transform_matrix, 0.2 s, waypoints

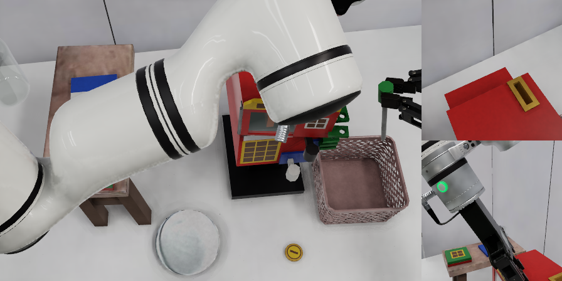R 391 -162 363, 47 82 -34, 87 -49 2, 16. L 433 -66 327, 48 -24 -85, -44 -90 0, 25. Camera 109 81 834, 46 -6 -88, -12 -99 0
right matrix: 0.151 0.869 0.471 0.391 0.301 -0.494 0.816 -0.162 0.942 0.019 -0.336 0.363; gripper: 0.016
left matrix: 0.758 -0.443 0.479 0.433 -0.375 -0.896 -0.236 -0.066 0.534 0.000 -0.846 0.327; gripper: 0.025

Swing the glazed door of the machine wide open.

right matrix: 0.177 0.880 0.442 0.384 0.399 -0.474 0.785 -0.164 0.900 0.038 -0.435 0.350; gripper: 0.000
left matrix: 0.757 -0.450 0.474 0.405 -0.383 -0.893 -0.237 -0.063 0.530 -0.002 -0.848 0.325; gripper: 0.024
